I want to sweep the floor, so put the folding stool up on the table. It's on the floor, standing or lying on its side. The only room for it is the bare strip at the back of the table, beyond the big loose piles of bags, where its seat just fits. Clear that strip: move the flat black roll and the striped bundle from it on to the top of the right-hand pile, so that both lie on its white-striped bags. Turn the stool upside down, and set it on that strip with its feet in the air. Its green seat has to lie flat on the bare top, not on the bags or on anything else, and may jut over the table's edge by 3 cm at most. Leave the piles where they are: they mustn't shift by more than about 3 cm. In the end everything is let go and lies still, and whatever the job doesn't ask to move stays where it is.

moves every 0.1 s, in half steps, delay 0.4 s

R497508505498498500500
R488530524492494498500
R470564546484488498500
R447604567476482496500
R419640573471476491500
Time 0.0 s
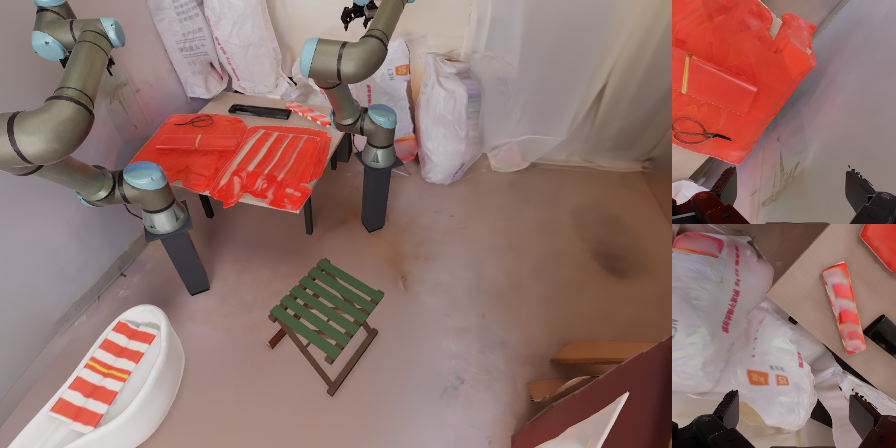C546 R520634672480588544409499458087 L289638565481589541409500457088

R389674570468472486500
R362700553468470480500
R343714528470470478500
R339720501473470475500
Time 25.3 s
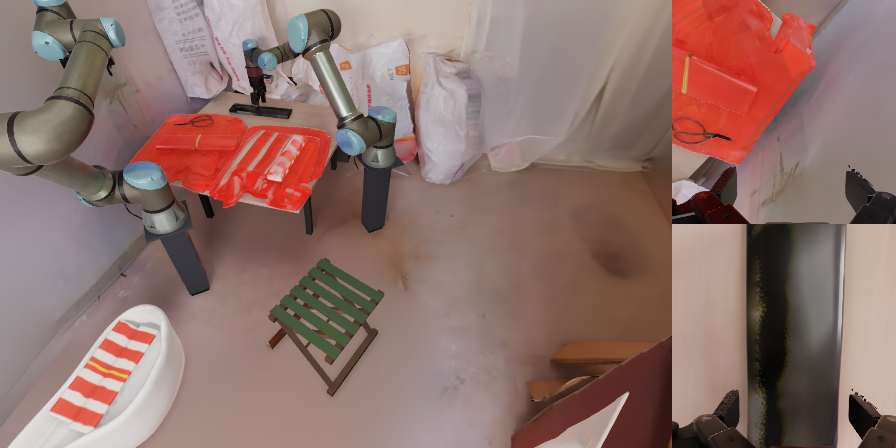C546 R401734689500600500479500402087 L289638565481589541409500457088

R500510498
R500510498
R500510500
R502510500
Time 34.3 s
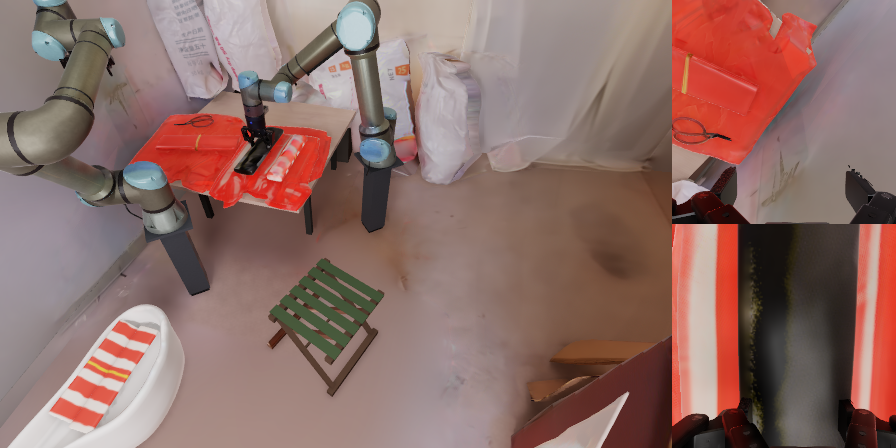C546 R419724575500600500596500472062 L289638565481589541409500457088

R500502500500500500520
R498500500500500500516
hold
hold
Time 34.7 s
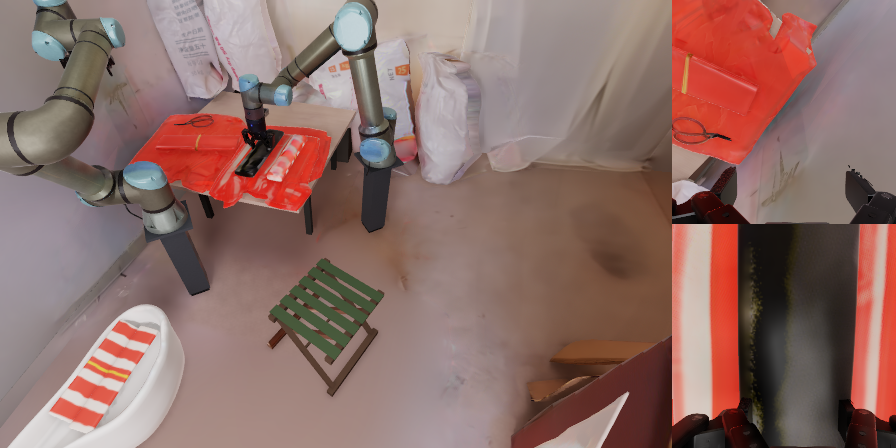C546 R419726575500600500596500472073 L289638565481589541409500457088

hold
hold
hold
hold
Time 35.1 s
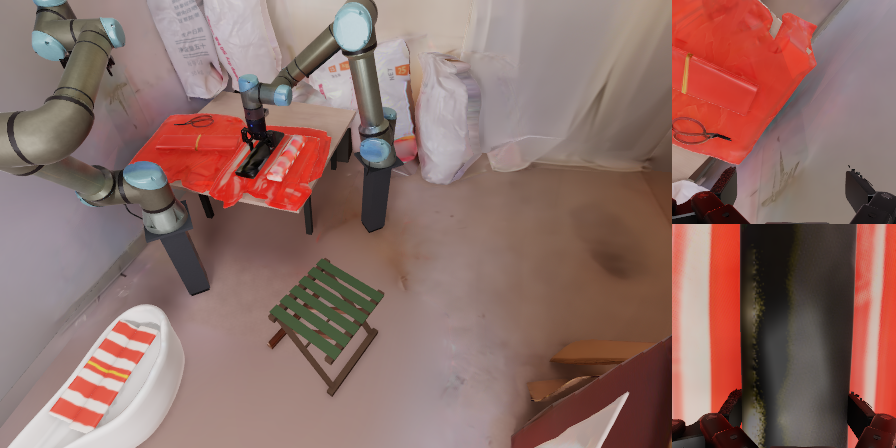C546 R419726575500600500596500472082 L289638565481589541409500457088

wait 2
R500488500500500500505
R500476500500500500505
R500466500500500500505
R500466500
R500464500
R500464500
R500464500
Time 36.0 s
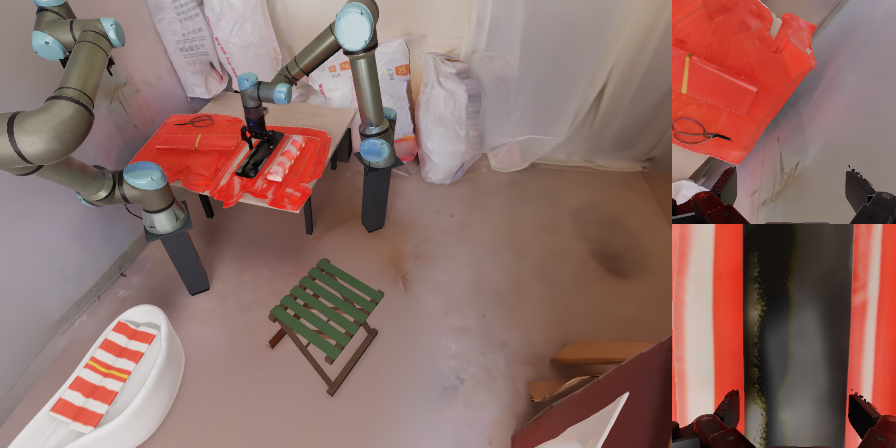C546 R419723575500600500596500472087 L289638565481589541409500457088

R500468500
R500478500
R500490500
hold
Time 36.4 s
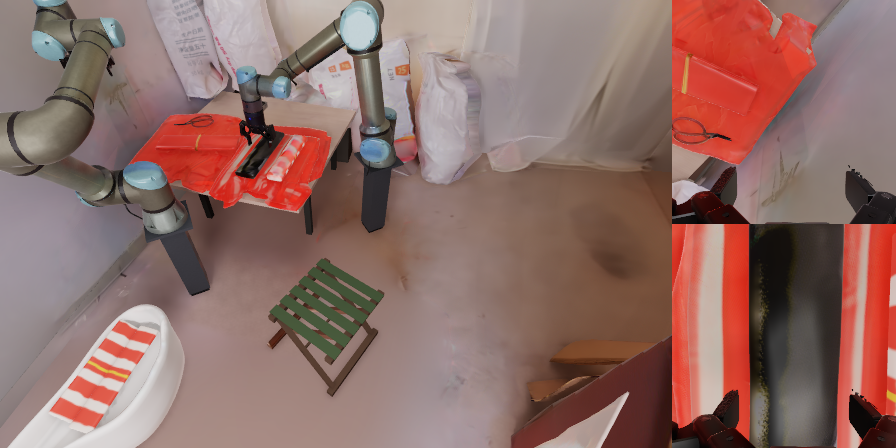C546 R419716575500600500596500472087 L289638565481589541409500457088

hold
R501498506
R503494521498506500500
R503490546495512497500
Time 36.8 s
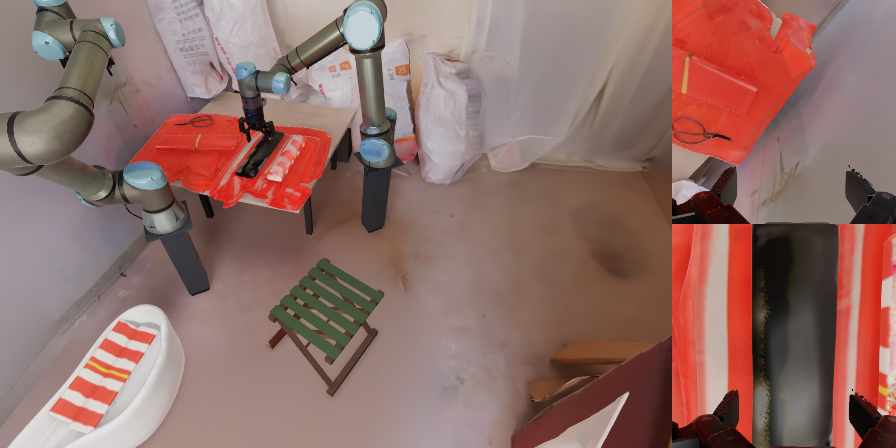C546 R419714575500600500596500472087 L289638565481589541409500457088

R507486574493520496500
R509480599491526496500
R519476620489532493500
R527470638487538493500
R540466651485544492500
R554460663483548494500
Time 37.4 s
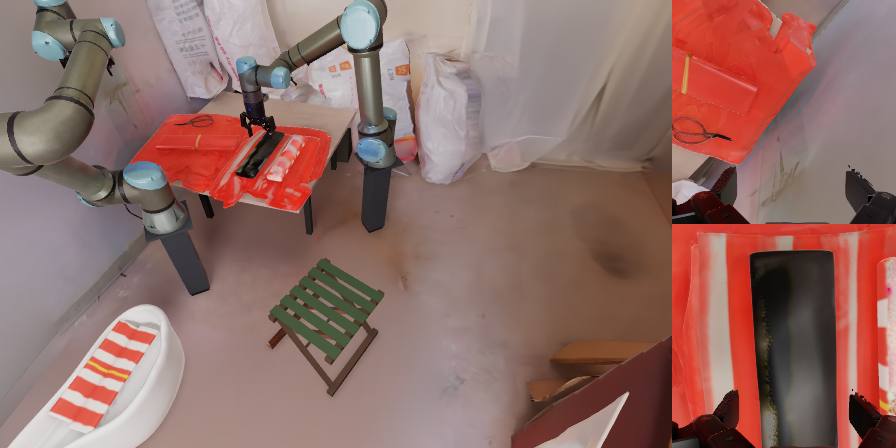C546 R421712589503600496592496460087 L289638565481589541409500457088

R570454671481552495500
R586450675480556497500
R605446673480560499500
R618440668477562501500
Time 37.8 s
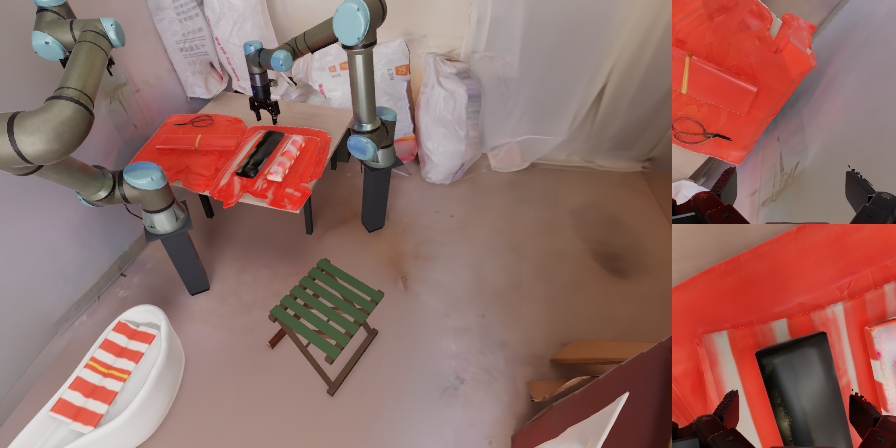C546 R428705616505599485577487438087 L289638565481589541409500457088

R634436660477564503500
R647432648476564505500
R659430635478566505500
R667426620480566507500
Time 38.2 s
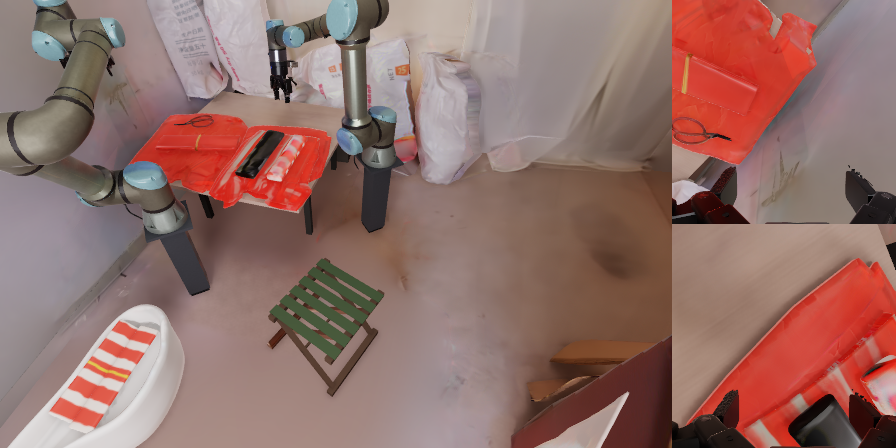C546 R444697644499596473553478418087 L289638565481589541409500457088

R671426603479566509500
R673424587481566512500
R670426572482564514500
R665426556485562513500
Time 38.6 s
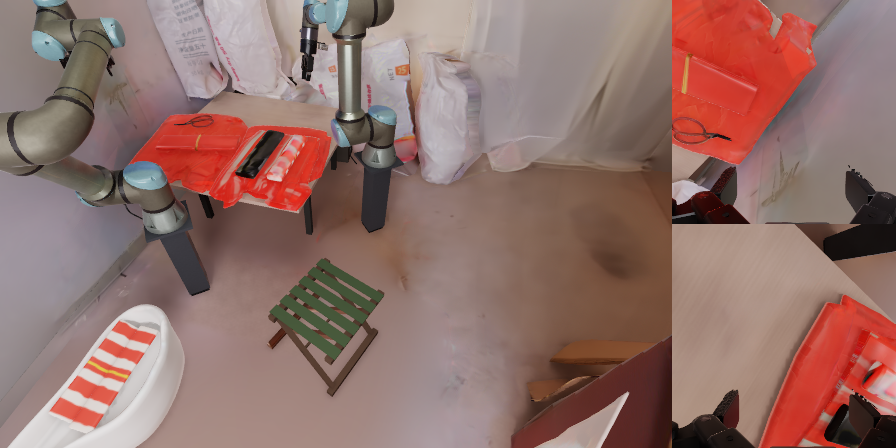C546 R472685669483591463518466408087 L289638565481589541409500457088

R659428540486560515500
R650432528488556514500
R637436519490552514500
R623442511493546513500
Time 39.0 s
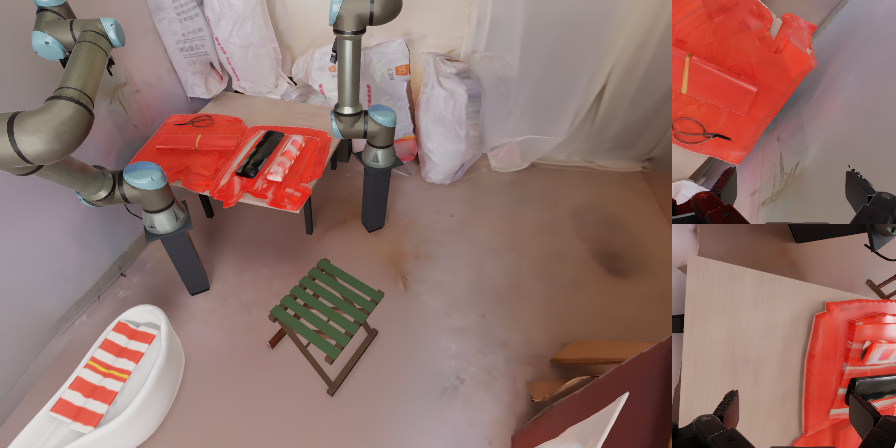C546 R506670684458584465480454413087 L289638565481589541409500457088

R606448503493542511500
R589456499496536509500
R571464496496528507500
R552472496498520508500
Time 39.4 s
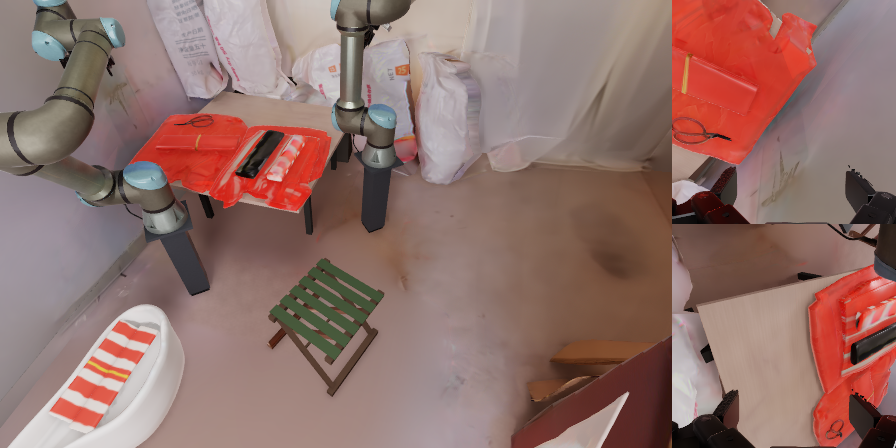C546 R530658687442578476458446427087 L289638565481589541409500457088

R532482497499512504500
R515492499500506502500
R504498501
hold
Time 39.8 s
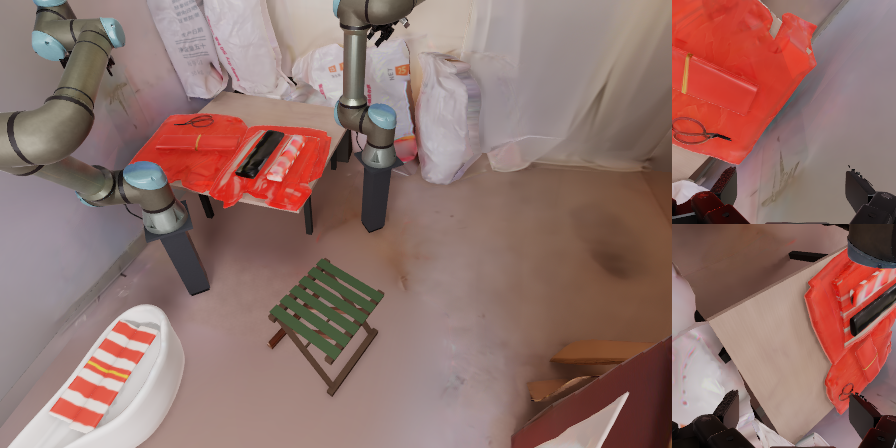C546 R543652686435574485449443436087 L289638565481589541409500457088

hold
hold
L501502502
L509504506497506503500
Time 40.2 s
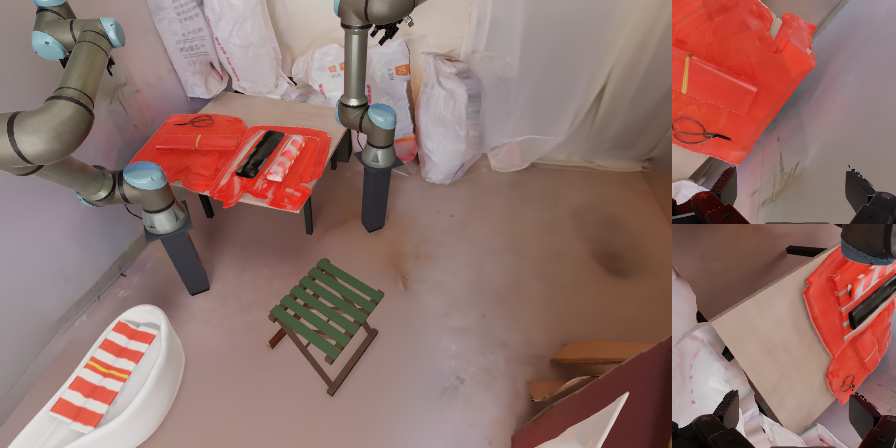C546 R544652686434574486448442437087 L289638565481589541409500458088

L519510515494514507500
L533516524489524510500
L543520533487530511500
L555524538484538515500
L566524543483544521500
L577528547482552524500
L589530548479556528500
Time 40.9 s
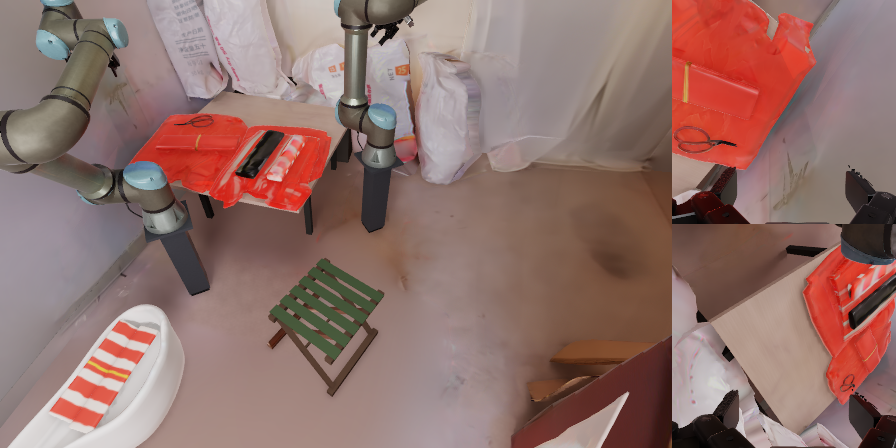C546 R544652686434574486448442437087 L294640569481590539405493469088

L600530547478562530500
L611530545478568534500
L621526543479574536500
L633526538480578539500
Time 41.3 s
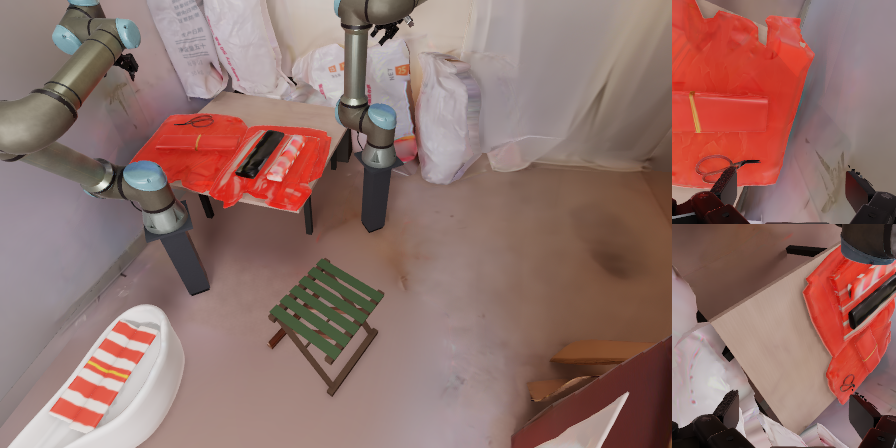C546 R544652686434574486448442437087 L309646578479592534403476505088

L642524532482582543500
L651522524485586546500
L659520513486588548500
L666516503488590549500
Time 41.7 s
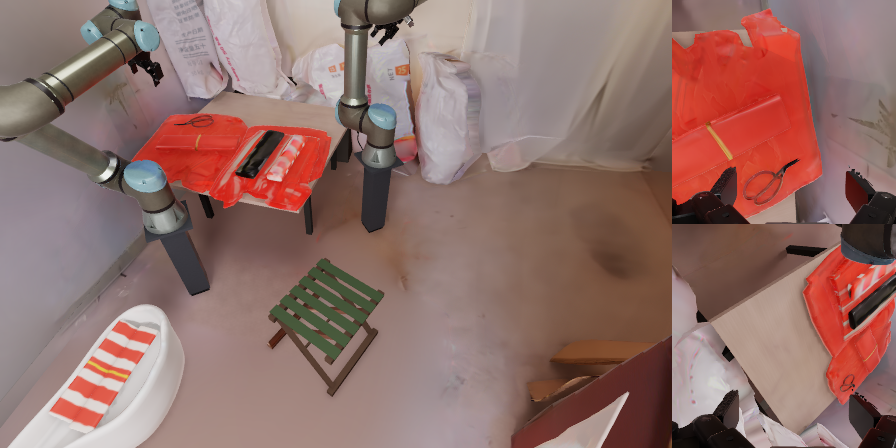C546 R544652686434574486448442437087 L331650585473590533424459551088

L671512492490590551500
L675508480493592554500
L681504465500592553500
L680500451501592554500
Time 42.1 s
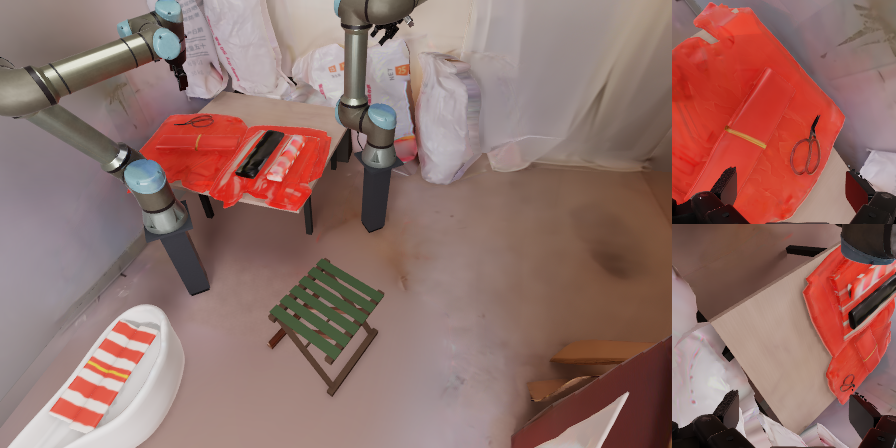C546 R544652686434574486448442437087 L356653588468585541469450581088

L678498436506590553500
L675498423508588553500
L672494410513586550500
L661494397515582549500
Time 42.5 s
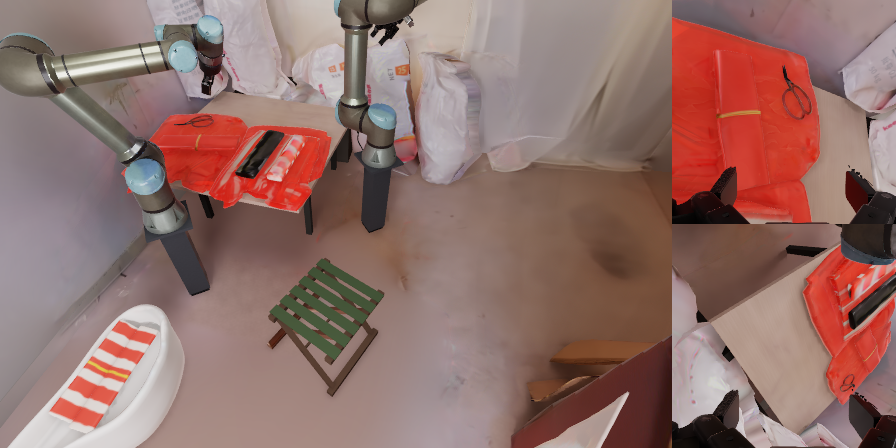C546 R544652686434574486448442437087 L392654581470574560542453578088

L651492386518578545500
L638490379519574542500
L624490376521570540500
L611490372522566536500
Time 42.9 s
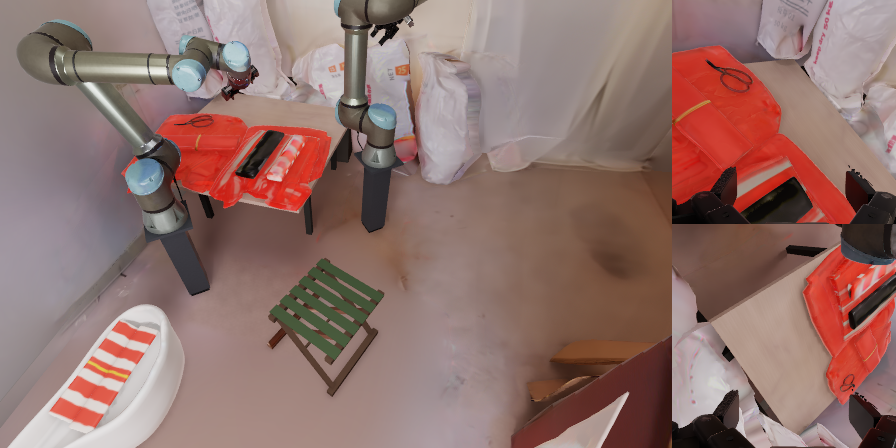C546 R544652686434574486448442437087 L419653567484563576584468544088

L596492375523558532500
L582492382520552527500
L567494393519546523500
L553492406516538518500
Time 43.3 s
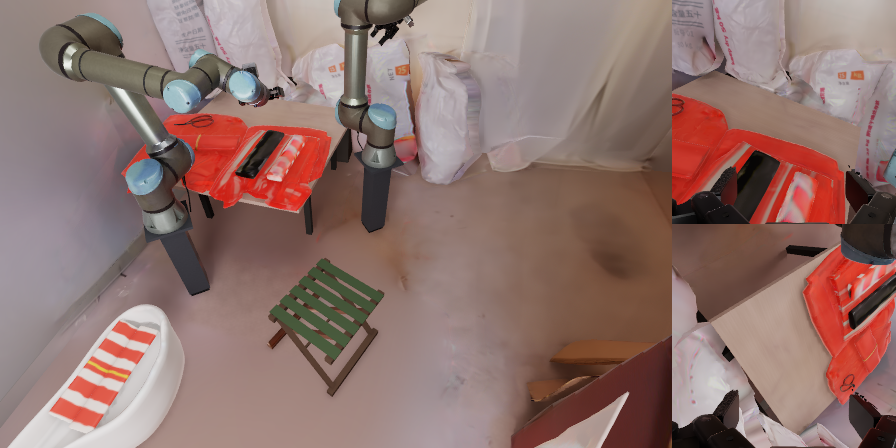C546 R544652686434574486448442437087 L443651545506551586599489500088

L539496421515530514500
L529498441512522511500
L517498463506514508500
L508500485503506505500
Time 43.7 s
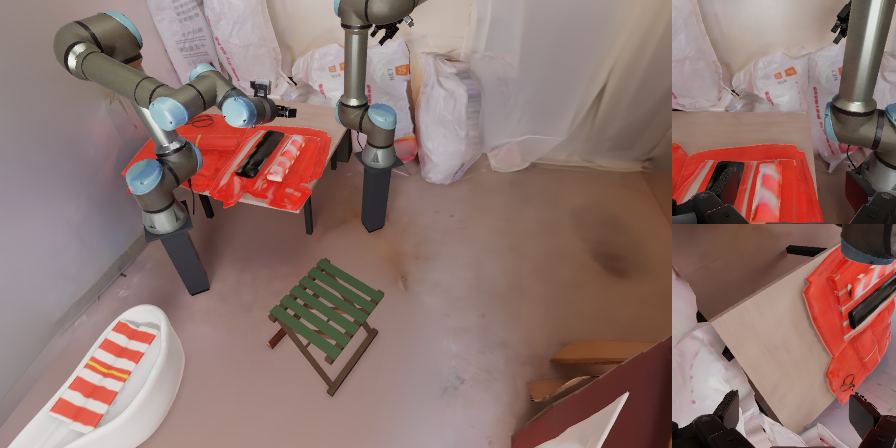C546 R544652686434574486448442437087 L457650523527542587594507468088

L501500496
hold
hold
hold
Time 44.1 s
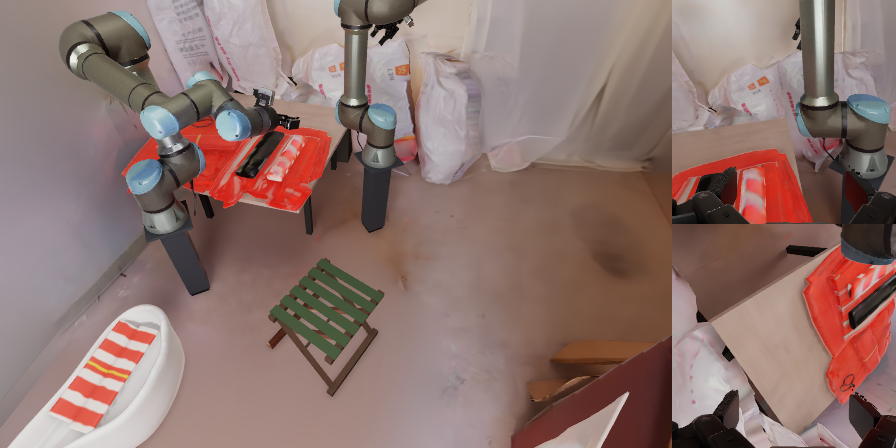C546 R544652686434574486448442437087 L459650517532540586591512461088

hold
L507504496504502501500
L524520487515510508500
L546544470531520518500
L569572451546530530500
L585598430561540537500
L593626411573550546500
L592656390582560553500
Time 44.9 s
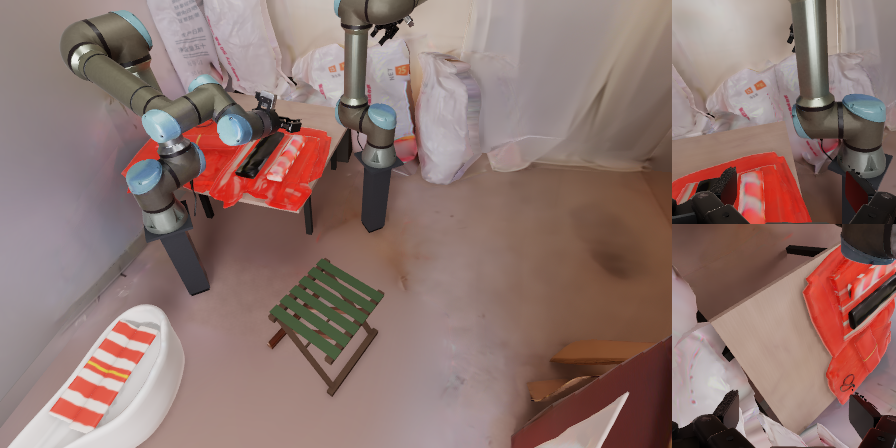C546 R544652686434574486448442437087 L463653515535534587588519457088

L583686376586568560500
L563718365589574565500
L533744364591578567500
L498762372588580569500
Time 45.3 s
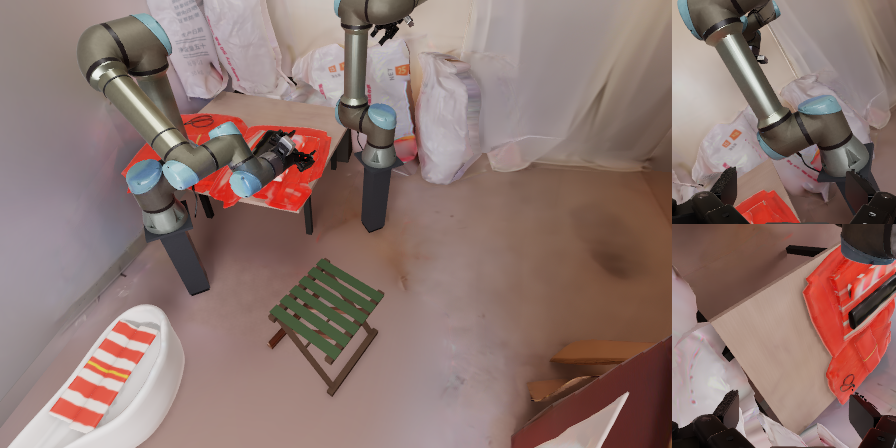C546 R544652686434574486448442437087 L479673500555509583564560452088

L460774392584580570500
L427772417578576570500
L400758447572570567500
L382730478565564563500
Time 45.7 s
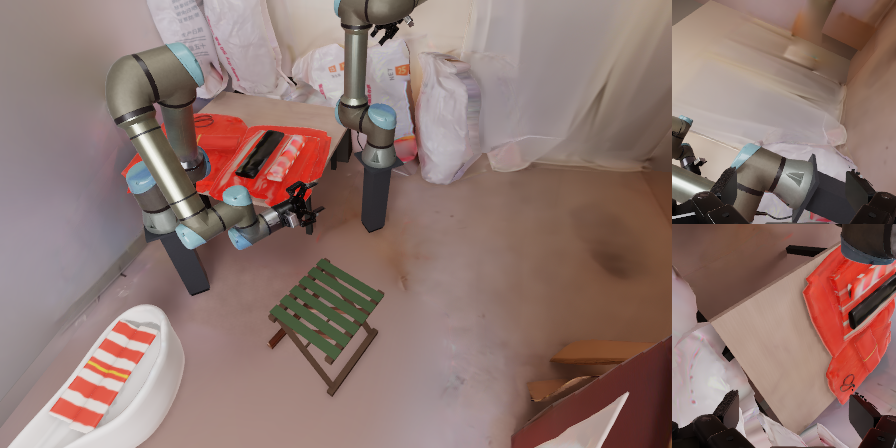C546 R544652686434574486448442437087 L486721473590502544505599485088

L376696503556556557500
L385654518544546548500
L409610521533534535500
L440564519520520521500
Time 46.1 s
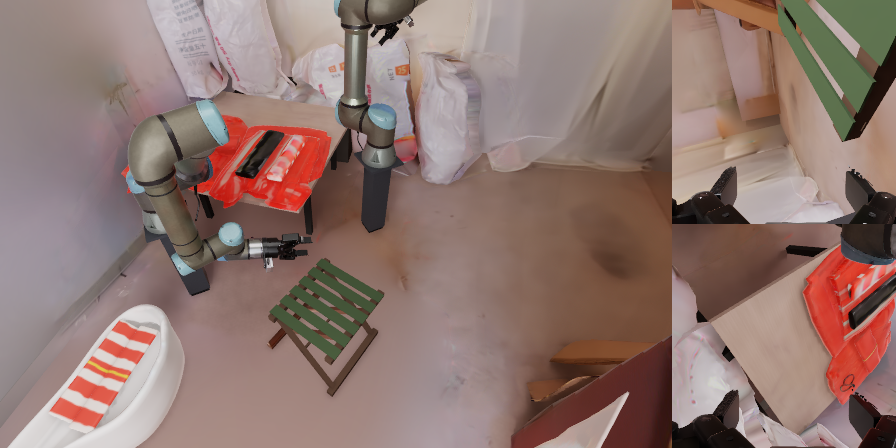C546 R544652686434574486448442437087 L472762463596526512472591530088

L473528510510508511500
L493508504
L499500504
hold
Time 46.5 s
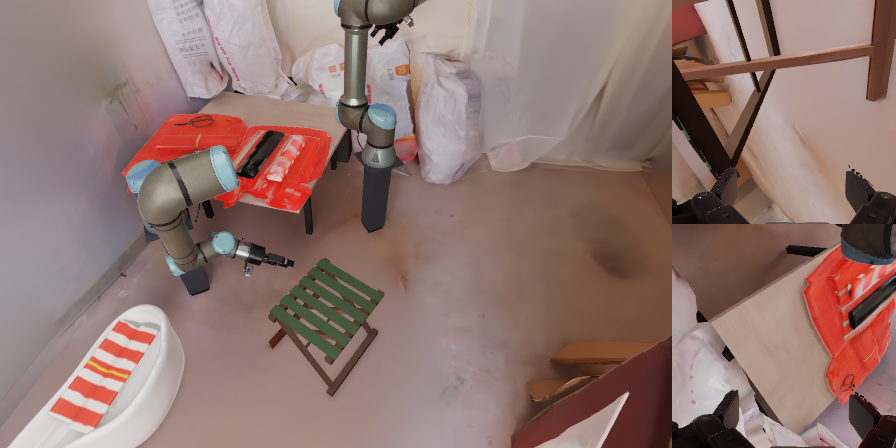C546 R544652686434574486448442437087 L454784466588547498462573556088

hold
hold
L501508494496500499500
L511528472485504501500
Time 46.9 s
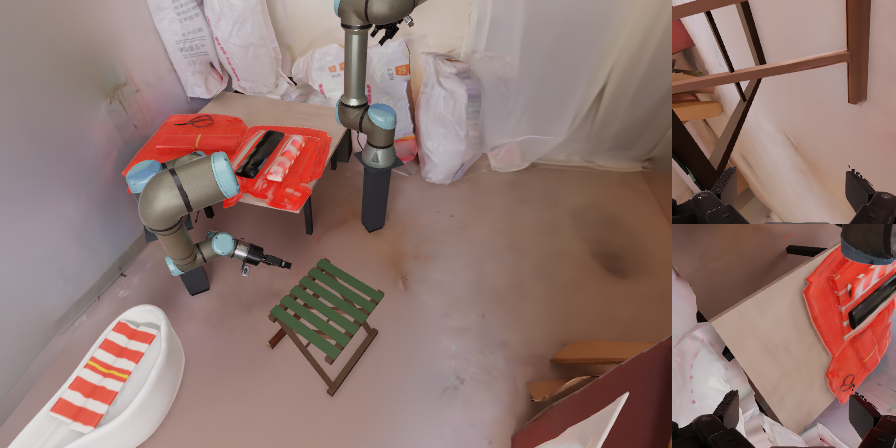C546 R544652686434574486448442437087 L453785466587549498461572558088

L522556444471508501500
L537578416459514498500
L545584400450518494500
L553578391445522491500
L554562394444526486500
L549546407445528479500
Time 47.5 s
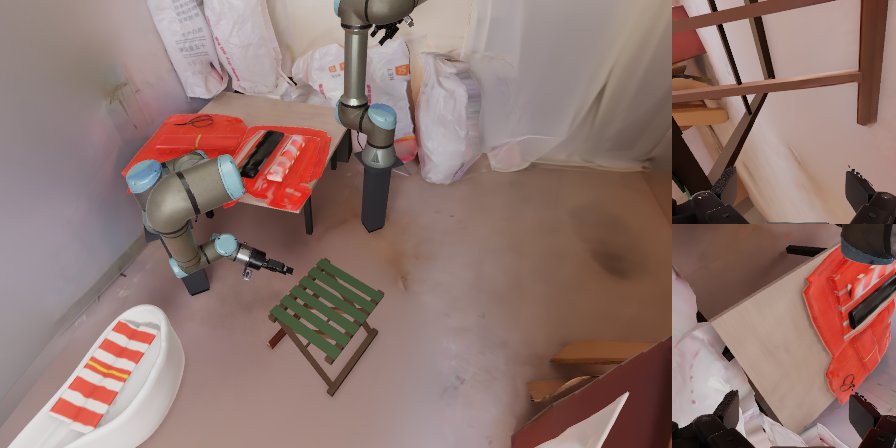C546 R544652686434574486448442437087 L458795455587546483465582545088

L539528425451528474500
L525512446459528472500
L515502464467524474500
L505498481477520476500
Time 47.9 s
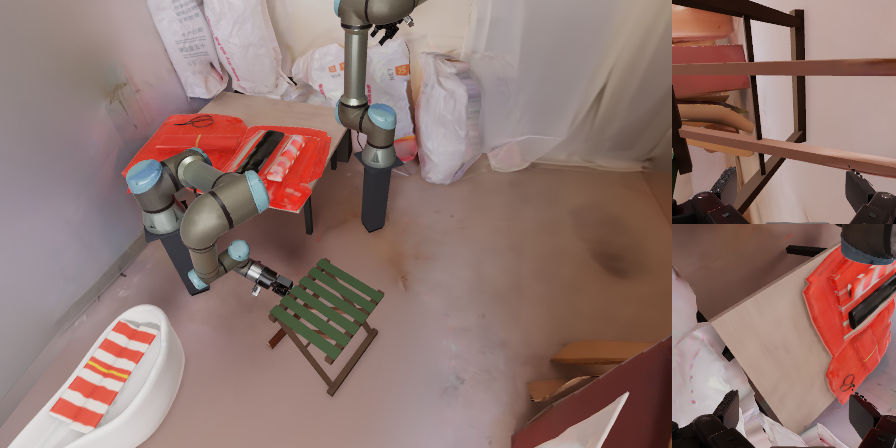C546 R544652686434574486448442437087 L468805437586527456479596518088

L498500491487512485500
L496502499496506493500
hold
hold
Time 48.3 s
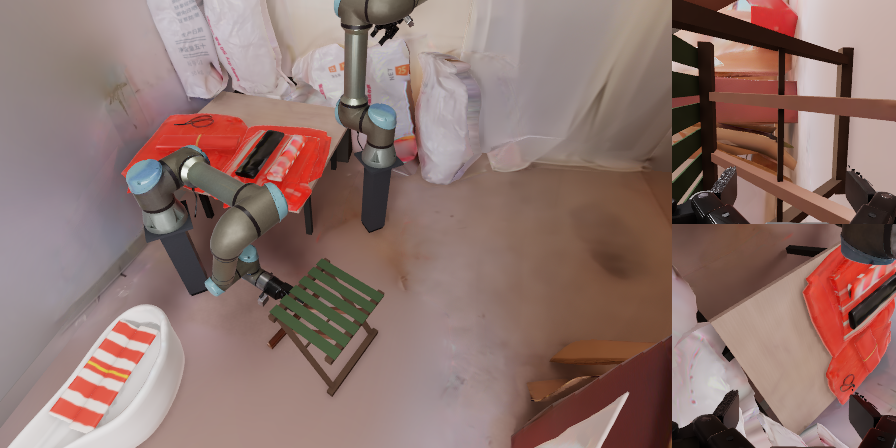C546 R544652686434574486448442437087 L470805430581504442495600501088

hold
hold
hold
hold
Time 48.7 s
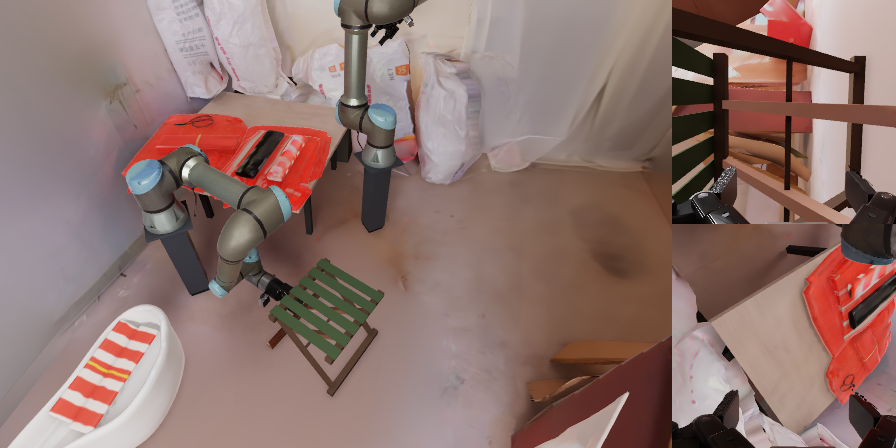C546 R544652686434574486448442437087 L470806430580501439498600499088

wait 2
L510500492500500500460
L520498484500500500460
L527498480500500500460
L530494478500500500469
L528494478500500500485
L528492476500500500493
L523494483
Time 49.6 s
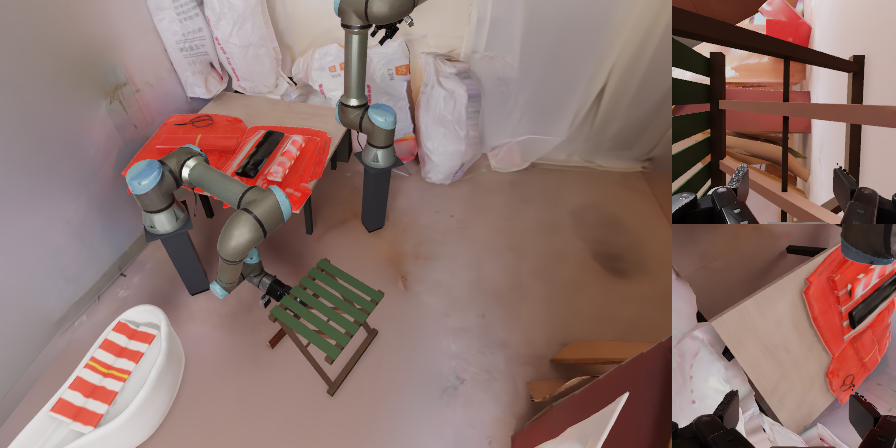C546 R544652686434574486448442437087 L472806428580501439498600499055

L523494481
L523496481
L528494478
L528496478
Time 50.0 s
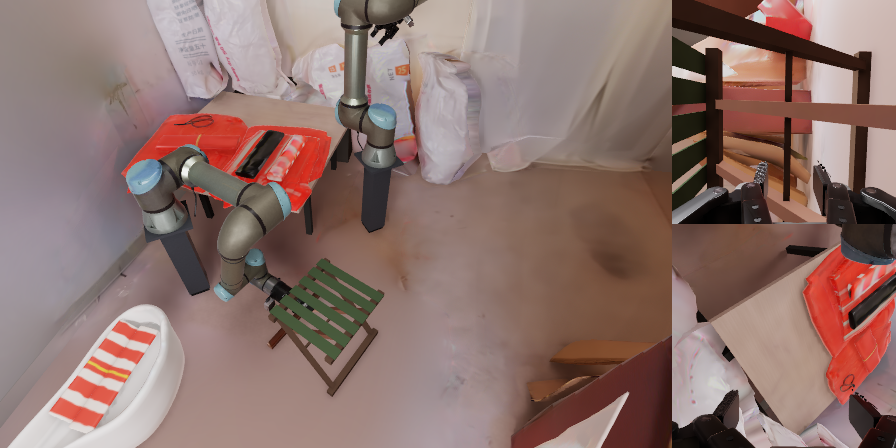C546 R544652686434574486448442437087 L477805425580501439498600500040

L528494476
L528494476
L523494483
L521496482
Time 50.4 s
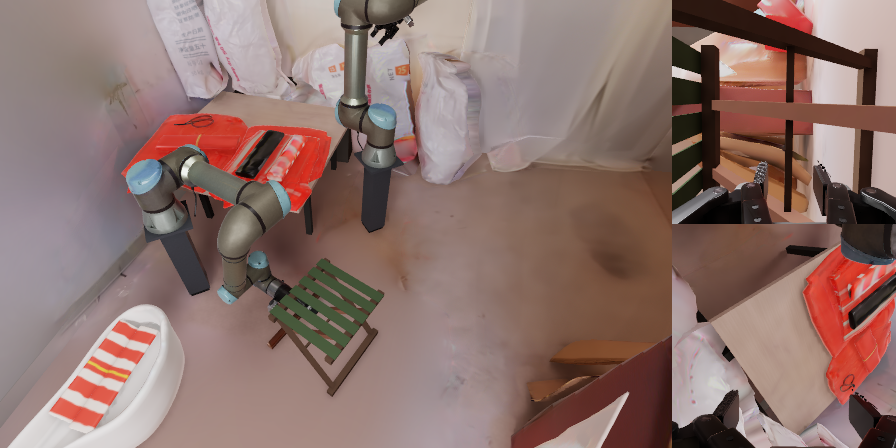C546 R544652686434574486448442437087 L482805421580501439498600500040

L523496481
L528496476
L530496476
L528496478
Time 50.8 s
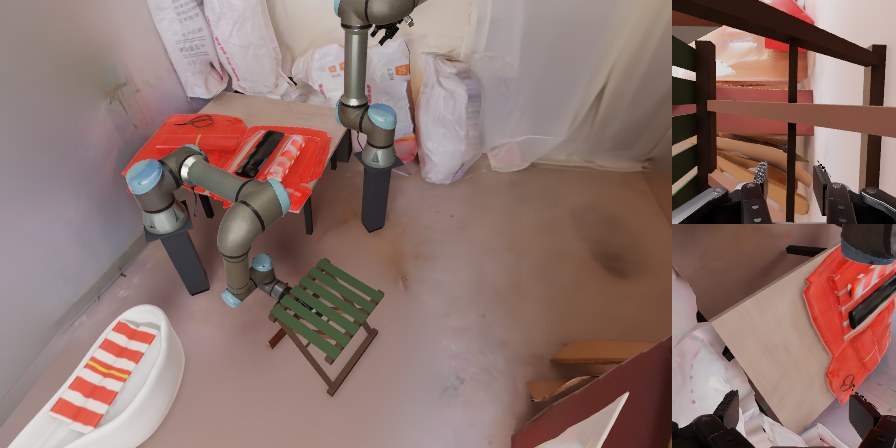C546 R544652686434574486448442437087 L485805418580501439498600500040

L528496476
L521496482
L518496486
L513496489
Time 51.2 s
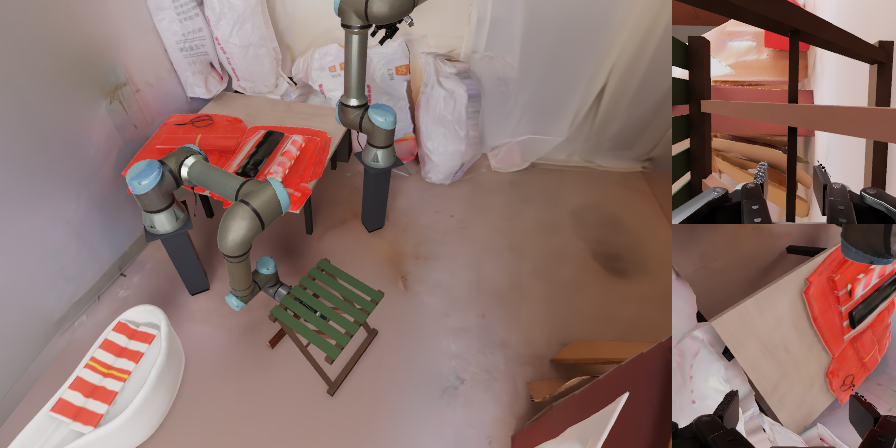C546 R544652686434574486448442437087 L490805415580501440498600500040

L511494490500502498460
L506496493500502498460
L503496497500500498461
L503496497500500500477
